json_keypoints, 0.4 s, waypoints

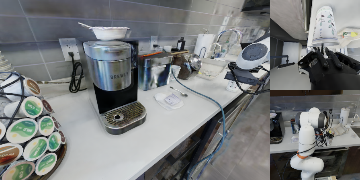R 518 -355 135, 20 -87 -44, 97 22 1, 29. Camera 328 606 370, 73 -47 -50, -54 -84 1
{"arm": {"points": [493.9, -249.8, 188.3, 494.4, -360.0, 134.7, 542.4, -349.0, 135.2]}}

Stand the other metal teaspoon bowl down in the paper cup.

{"arm": {"points": [488.2, -197.4, 229.9, 492.6, -305.1, 171.4, 540.4, -290.7, 169.9]}}
